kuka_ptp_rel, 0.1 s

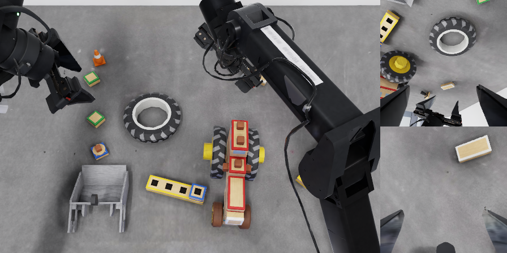R joints 28 138 135 -63 16 72, 517 -82 131, 49 -6 -87, -66 -68 -33, 87. L joints -6 99 107 -78 25 -128, 361 189 251, 24 -46 -86, 88 47 -1, 74. Camera -3 2 716, 51 0 -86, 1 -100 1

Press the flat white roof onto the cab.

R: PTP_REL {A1 -0.98, A2 1.22, A3 0.60, A4 -0.13, A5 0.91, A6 -2.40}
R: GRIP(87.8)
L: GRIP(74.7)
